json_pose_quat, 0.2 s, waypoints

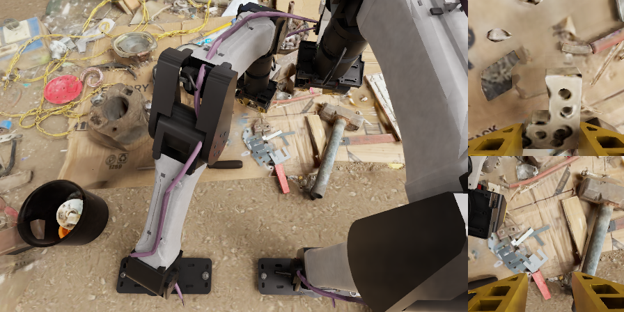R 338 -156 206, 24 -5 -97, -18 -98 0, 33. L 418 -50 34, -2 1 -100, -44 -90 0, 36. Camera 38 -9 573, 39 2 -92, 1 -100 -2
{"right": {"position": [0.338, -0.156, 0.206], "rotation": [0.013, 0.988, -0.089, 0.125], "gripper": 0.033}, "left": {"position": [0.418, -0.050, 0.034], "rotation": [0.001, -0.974, 0.226, 0.009], "gripper": 0.036}}

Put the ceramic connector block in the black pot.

{"right": {"position": [0.337, -0.156, 0.206], "rotation": [0.013, 0.988, -0.090, 0.124]}, "left": {"position": [0.383, -0.016, 0.105], "rotation": [0.002, -0.971, 0.239, 0.009], "gripper": 0.031}}
